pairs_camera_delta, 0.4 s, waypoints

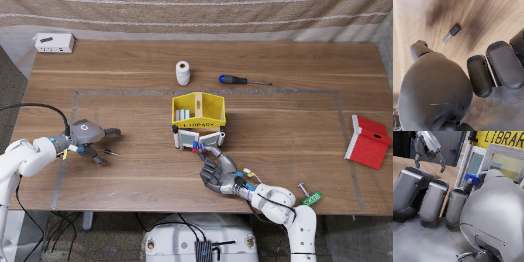R 20 52 966, -59 -80 -11, 67 -40 -62, 12, tips -33 -154 229, -28 -171 229, -14 -149 134, 6 -152 126, 27 -156 120. L -311 60 1056, 15 45 88, 29 -87 40, 91, tips -56 118 234, -59 222 232, -9 137 133, 10 139 129, 36 142 125. Camera 1037, 0 -43 -90

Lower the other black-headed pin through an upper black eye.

R: position x=+0 y=+4 z=+6 rotation rx=-1.1 ry=-0.3 rz=-0.7 grip=-12 index index_x=+0 index_y=+0 index_z=+0 | L: grip=+3 thumb thumb_x=+0 thumb_y=+0 thumb_z=+0 index index_x=+0 index_y=+0 index_z=+0 middle middle_x=+0 middle_y=+0 middle_z=+0 little little_x=+0 little_y=+0 little_z=+0
